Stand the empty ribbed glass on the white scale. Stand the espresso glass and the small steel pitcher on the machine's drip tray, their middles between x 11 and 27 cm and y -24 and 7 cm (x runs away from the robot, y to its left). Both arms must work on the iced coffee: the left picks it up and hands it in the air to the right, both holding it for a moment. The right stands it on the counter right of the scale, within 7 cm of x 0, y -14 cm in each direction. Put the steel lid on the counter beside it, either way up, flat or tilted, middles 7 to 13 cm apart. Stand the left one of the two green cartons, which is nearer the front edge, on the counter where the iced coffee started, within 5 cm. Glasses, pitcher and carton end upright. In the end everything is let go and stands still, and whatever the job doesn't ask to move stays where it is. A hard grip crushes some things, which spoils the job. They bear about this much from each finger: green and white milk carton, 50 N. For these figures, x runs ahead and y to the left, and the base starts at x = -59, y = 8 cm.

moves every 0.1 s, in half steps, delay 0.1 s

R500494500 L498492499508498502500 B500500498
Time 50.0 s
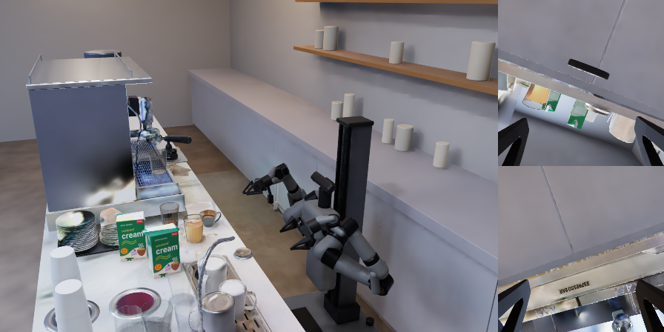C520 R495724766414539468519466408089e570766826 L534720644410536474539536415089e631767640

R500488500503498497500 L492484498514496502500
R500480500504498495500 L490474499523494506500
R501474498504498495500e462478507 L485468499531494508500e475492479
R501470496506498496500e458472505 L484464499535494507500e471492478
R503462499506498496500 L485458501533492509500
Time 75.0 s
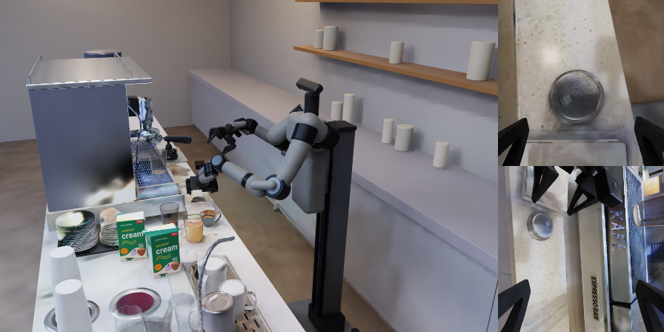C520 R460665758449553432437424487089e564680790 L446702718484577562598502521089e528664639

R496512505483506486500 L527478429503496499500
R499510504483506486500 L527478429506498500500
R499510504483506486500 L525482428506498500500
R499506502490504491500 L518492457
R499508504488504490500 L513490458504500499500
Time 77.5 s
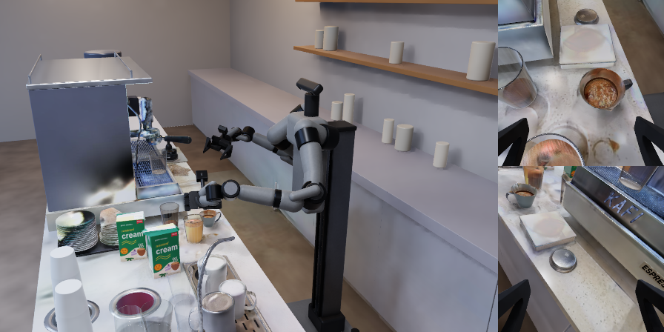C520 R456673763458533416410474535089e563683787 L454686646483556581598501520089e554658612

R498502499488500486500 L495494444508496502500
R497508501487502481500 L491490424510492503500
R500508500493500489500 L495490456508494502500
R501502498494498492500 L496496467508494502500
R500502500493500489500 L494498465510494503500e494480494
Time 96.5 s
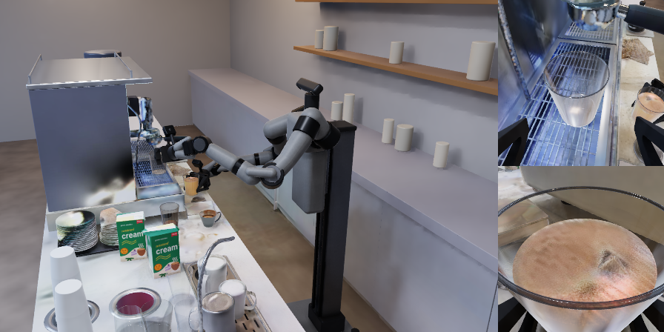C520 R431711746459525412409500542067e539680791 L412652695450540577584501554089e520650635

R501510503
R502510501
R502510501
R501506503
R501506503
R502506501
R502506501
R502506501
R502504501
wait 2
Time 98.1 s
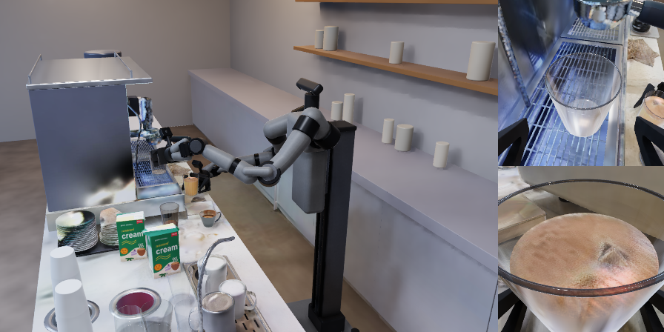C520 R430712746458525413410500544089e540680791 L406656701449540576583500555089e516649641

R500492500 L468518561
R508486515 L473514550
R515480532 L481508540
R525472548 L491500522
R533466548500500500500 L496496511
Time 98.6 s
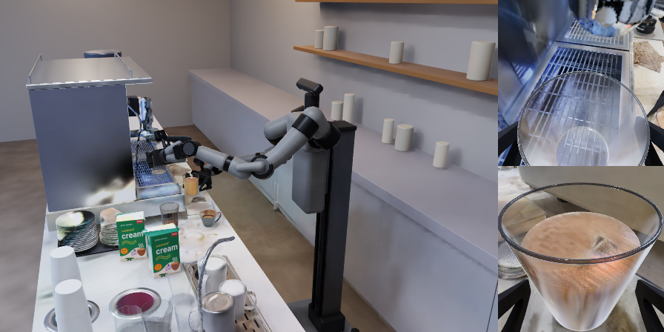C520 R433709752457525413411499545089e544680793 L401660711450540577584499555089e512647650

R537456541500504500500 L499494504499500502495
R540450532499506497500 L499496502499500502495
R540446525499504497500 L499496502499500502492
R541444517 L499498502500500500492
R541442509499494497500 L501498503500500500492
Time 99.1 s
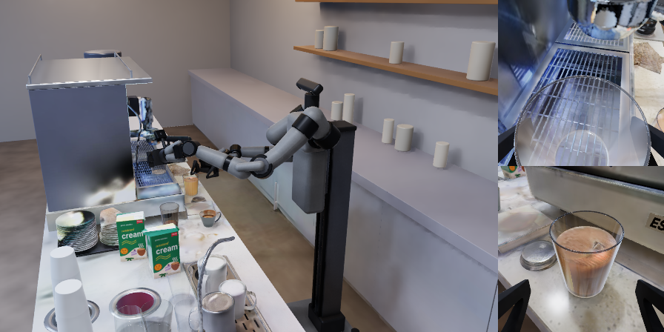C520 R441695761453525416413499549089e554678795 L400660711449539577583500555078e511647651

R542440505499492497500 L501496503500500500492
R526464504e517506487 L501498503500500500492
R529462501500492500500e514510483 L499498502500500500492
R535454503501490498500 L500500500500500500495
R530442505501492503500 L501496503500502500495
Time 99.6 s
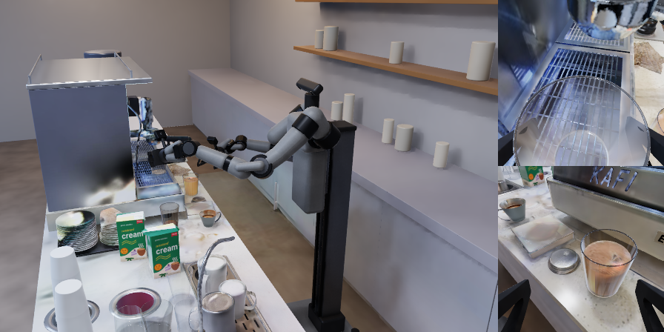C520 R449683763458527413410500544089e559678794 L400660711449540576583500555074e511647651

R520466496498494499500 L501496503500502500506
R520478496499492497500
R521474498501492498500e502506488
R519468500502494501500e500508487
R509480499
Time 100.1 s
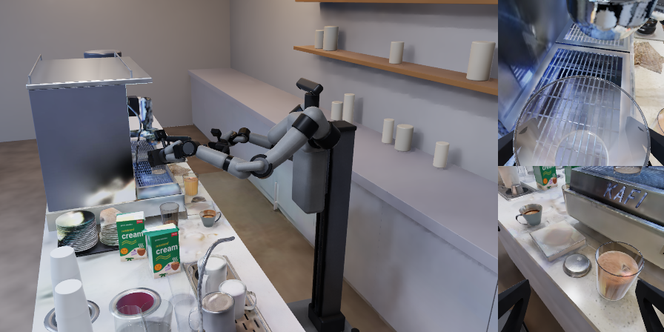C520 R455677763463527411408501538089e561678793 L400660711449540576583500555074e511647651

R502488501 L508492502
R501492498 L512490502
R501492498 L511492499
R501494498 L509490497
R501494498 L511490497
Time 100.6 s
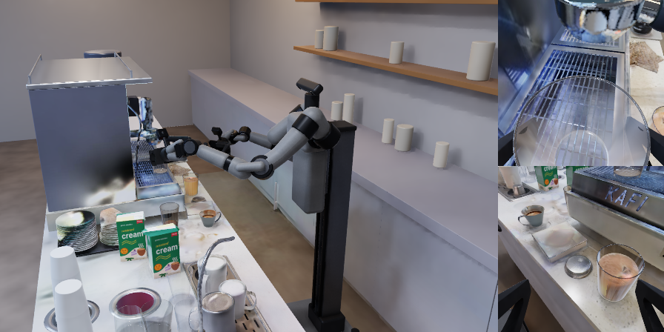C520 R455676763463527411408500538089e561679793 L402659713450540577584501554074e512647650

R501494498 L513490498
R501494498e496506492 L511492497
R501496498e496506492 L505494497
L501496496
L501496498
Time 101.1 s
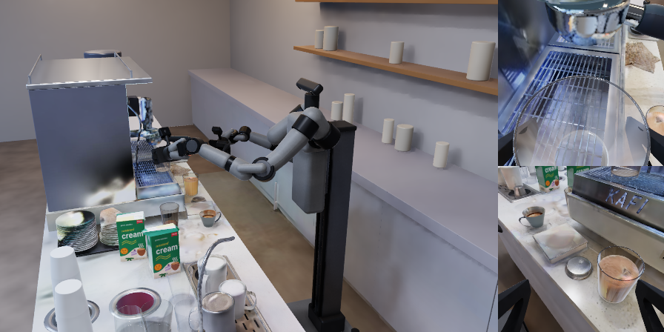C520 R455675763463527411408500538089e560679792 L405658712450540577584501554074e513649648

L501496498
L501496498
L501496498
L500496500
L500496500
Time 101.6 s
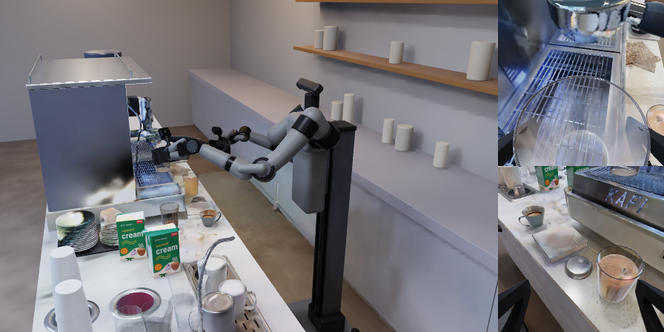C520 R455675763463527411408500538089e560679792 L405658712450540577584501554074e514649647

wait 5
L518488502
L537480501
L554476502500504500500
L564484497500504500500
L554490494
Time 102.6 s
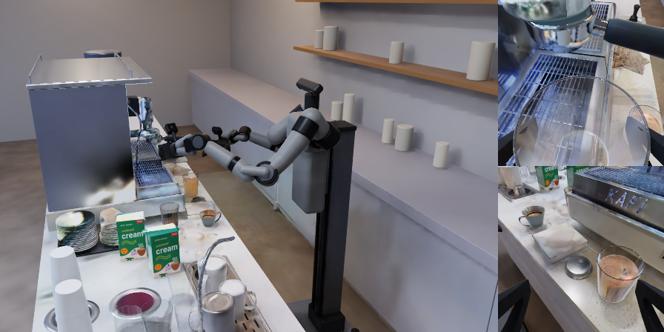C520 R455675763463527411408500538089e560679792 L415652713451539578585501553074e517652642

L554508494500508500500
L560526490499512497500
L562528490499512497500
L551540485
L547552484
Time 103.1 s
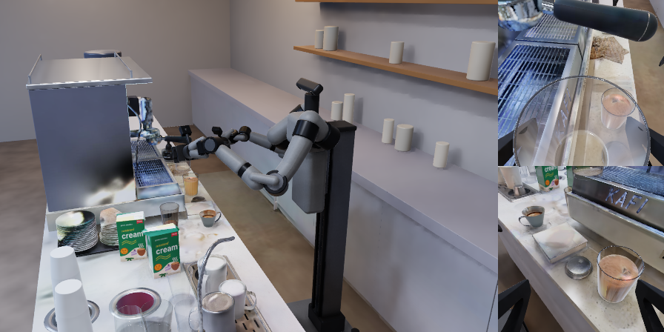C520 R455675763463527411408500538089e560679792 L429658711456540580588501547074e526659634

L541554484502498501500
L535558484502494501500e550544489
L531562483500492500500
L526562483500492500500
L526564485500494500500
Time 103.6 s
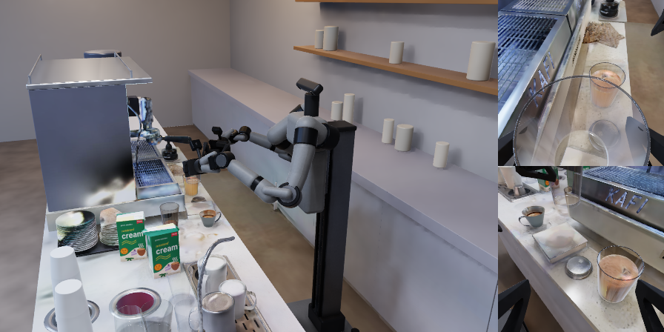C520 R455675763463527411408500538089e560679792 L439673708454539580587499550074e538668630

L524564485497494501500
L523562486497494501500
L518554489
L513546492
L508536494499498502500
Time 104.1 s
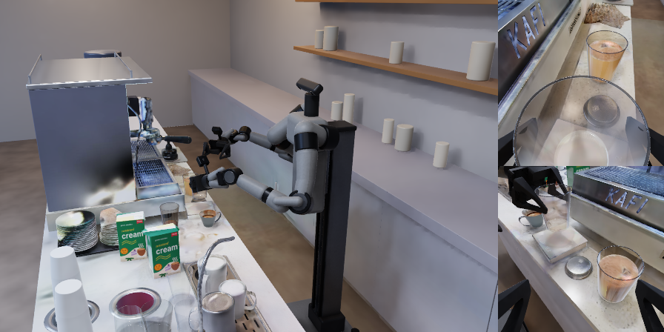C520 R455675763463527411408500538089e560679792 L444688704451540578584500554074e547674629

L508530494
L506524496
L501514496
L501512498
L500512500
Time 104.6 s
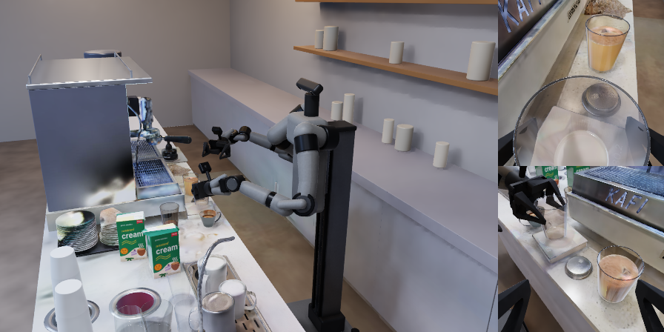C520 R455675763463527411408500538089e560679792 L446693704450539577584500554074e550676629

L501516498e508510509
L501516498500498500500e508510509
L501514503
L498506499
hold
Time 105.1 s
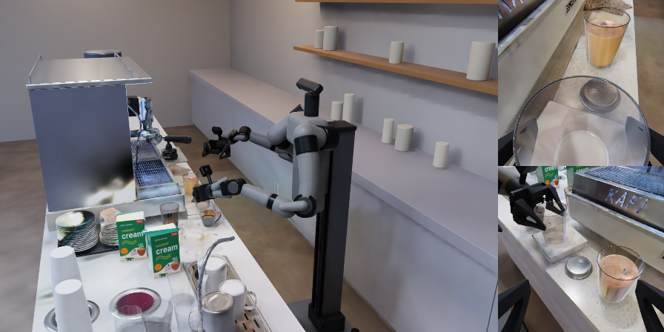C520 R455675763463527411408500538089e560679792 L447696704450539577584499555074e552677630

hold
hold
hold
hold
hold
hold
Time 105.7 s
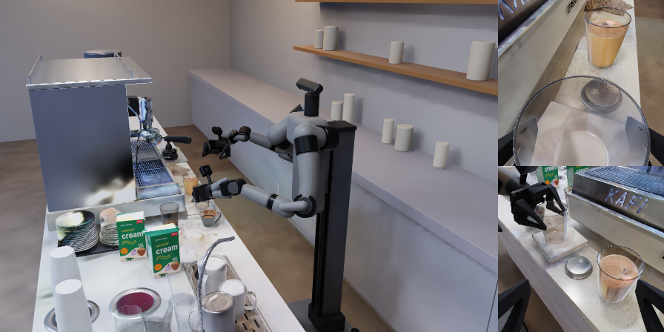C520 R455675763463527411408500538089e560679792 L446697704450539577584500555074e552677630

hold
L500498500498500499517
L500498500498500499516
L500500500500500500511
hold
hold
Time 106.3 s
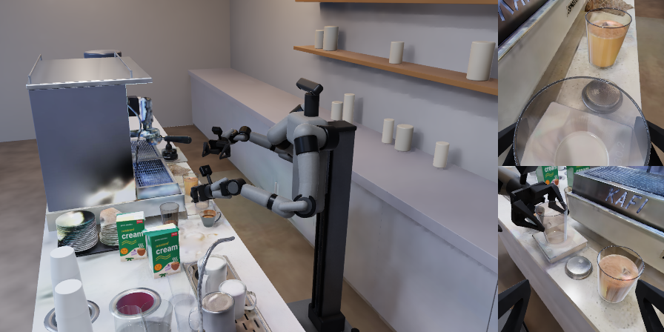C520 R455675763463527411408500538089e560679792 L446696704449539577584500555089e552677629

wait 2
L510490482
L519480466
L525474447500504500500
L530482438501508498500
L523490455
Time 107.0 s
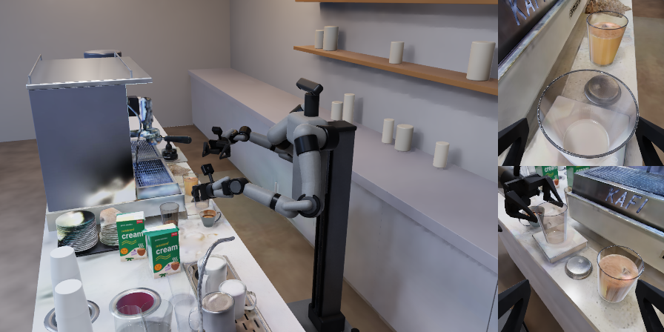C520 R455675763463527411408500538089e560679792 L449692695451539578585502553089e556674625

L512496456502506501500
L509496444506512500500
L503498425504512501500
L502506446
L494498458
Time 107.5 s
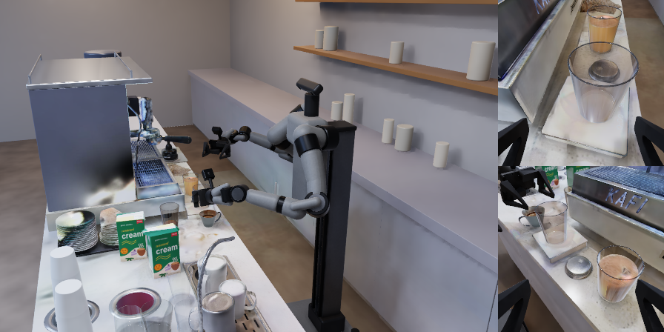C520 R455675763463527411408500538089e560679792 L451693680455538581588502548089e560670619

L485490447504502499500
L477490428504500501500e496496499
L484490453e497500501
L478494464502498501500
L472496457504498499500
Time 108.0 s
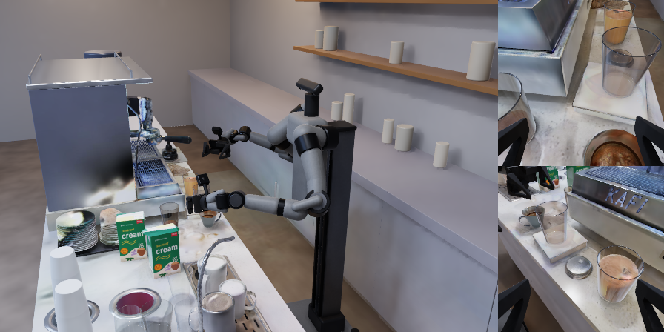C520 R455675763463527411408500538089e560679792 L447692668456536582588501547089e559669617

L462496442502496501500
L471486459
L468488475499496502500
L464494476498496499500
L462496469496496499500
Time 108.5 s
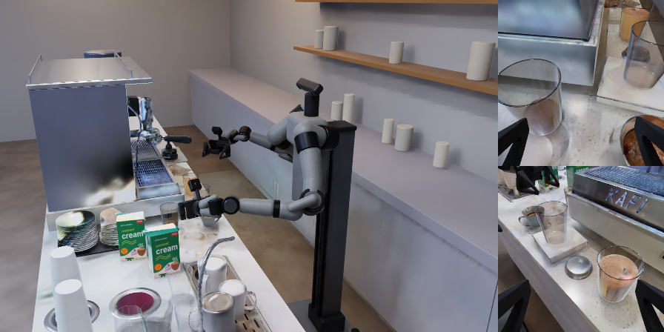C520 R455675763463527411408500538089e560679792 L438694657453537580586500551089e553668619

L469490478497496501500
L474488483
L486492491
L488494492498498499500
L485494493
